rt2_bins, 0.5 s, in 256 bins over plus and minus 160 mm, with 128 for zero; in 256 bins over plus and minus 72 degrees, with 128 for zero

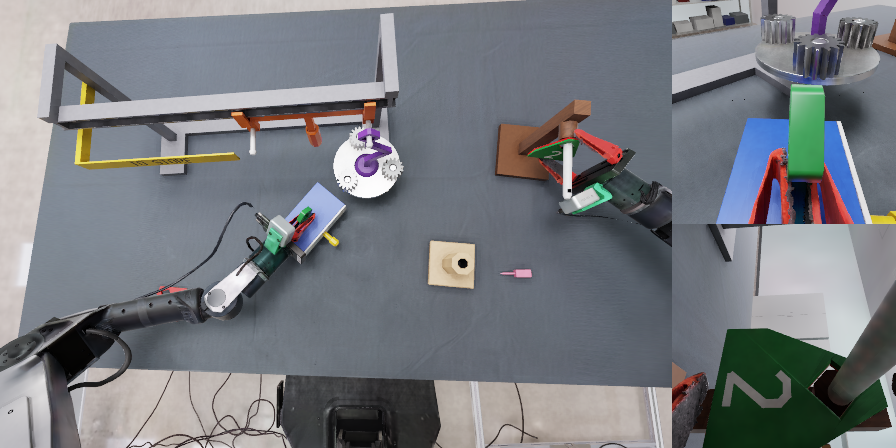R 519 -388 145, 66 75 -3, 5 -1 100, 97. L 417 92 80, 72 -64 -27, -66 -75 0, 10. Camera 304 -8 717, 15 7 -99, -2 -100 -7

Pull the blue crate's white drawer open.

0 128 128 128 128 128 128 0 128 128 125 128 128 128 255
